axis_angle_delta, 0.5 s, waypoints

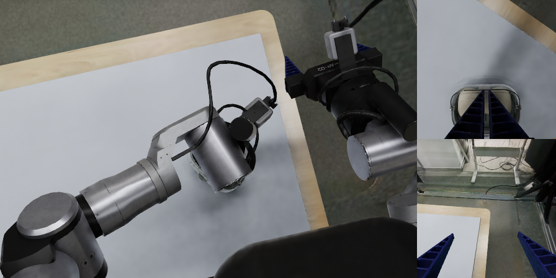R 439 -222 227, 81 11 -58, 12 -99 -2, 103. L 320 -48 71, 13 -22 -97, -85 -52 0, 8. Camera 163 38 1125, 18 -4 -98, -22 -98 0

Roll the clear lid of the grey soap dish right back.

left position: 0.2 -0.1 -0.4; rotation: 0.84 -0.48 0.25 0.1; gripper: 0.8
